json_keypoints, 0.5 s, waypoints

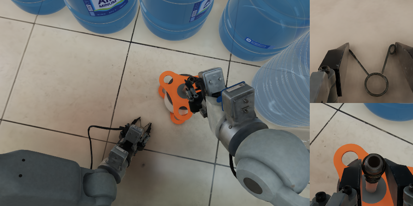R 478 4 251, 49 48 -73, 71 -71 1, 22. L 349 86 10, 76 -7 -64, -9 -100 0, 45. Camera 290 28 772, 18 7 -98, 41 -91 1
{"right": {"points": [419.0, -54.1, 338.1, 462.9, 18.6, 250.7, 492.8, -11.3, 251.0]}, "left": {"points": [257.4, 94.6, 87.6, 346.0, 53.8, 10.5, 351.8, 118.7, 10.4]}}

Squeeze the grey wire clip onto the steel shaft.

{"right": {"points": [418.7, -54.7, 322.0, 470.5, 10.0, 234.7, 484.6, -4.1, 234.8]}, "left": {"points": [258.1, 94.5, 87.9, 347.6, 62.6, 10.9, 351.8, 110.3, 10.8]}}
